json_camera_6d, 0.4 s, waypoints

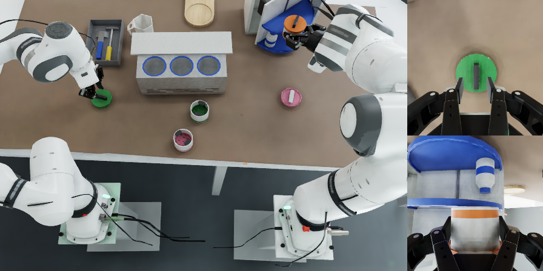R 336 -396 1168, -45 -55 70, -86 48 -18, 70. L -400 -166 1176, 0 37 93, -30 89 -35, 40. Camera 1094, 1 -37 -93
{"right": {"position": [0.336, -0.396, 1.168], "rotation": [0.237, 0.685, 0.689, -0.861, 0.476, -0.177], "gripper": 0.070}, "left": {"position": [-0.400, -0.166, 1.176], "rotation": [0.952, 0.284, -0.111, -0.305, 0.885, -0.351], "gripper": 0.040}}

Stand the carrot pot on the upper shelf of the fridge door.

{"right": {"position": [0.328, -0.408, 1.152], "rotation": [0.193, 0.670, 0.717, -0.869, 0.456, -0.192], "gripper": 0.030}, "left": {"position": [-0.401, -0.165, 1.178], "rotation": [0.950, 0.291, -0.109, -0.311, 0.883, -0.353], "gripper": 0.040}}
